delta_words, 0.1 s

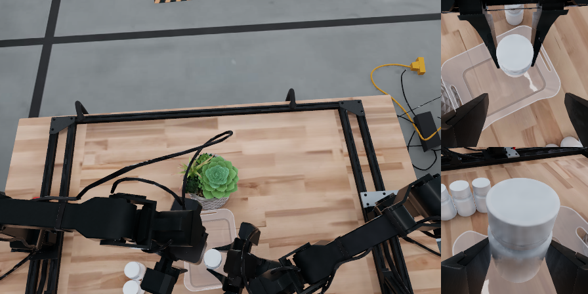R -14 823 77, -84 48 25, 27 -2 96, 42. L -67 745 84, 40 91 -14, -32 -1 -95, 62. Camera 962, 0 91 41, 100 0 0

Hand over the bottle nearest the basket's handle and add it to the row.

R left 22 down 5 near 1 cw 1 close 12 L right 6 up 4 away 1 ccw 2 open 1
